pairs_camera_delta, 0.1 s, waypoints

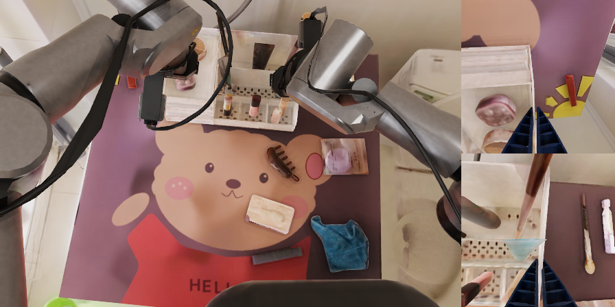R 136 -128 883, 0 -7 100, 100 2 0, 3. L -127 -153 834, -10 14 98, -99 -11 -9, 4. Camera 862, 4 -31 -95

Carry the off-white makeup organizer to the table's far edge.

R: position x=+1 y=+3 z=+3 rotation rx=-0.2 ry=-0.1 rz=-1.0 grip=-3 | L: position x=-1 y=-1 z=+3 rotation rx=+0.5 ry=-0.5 rz=-0.4 grip=-4
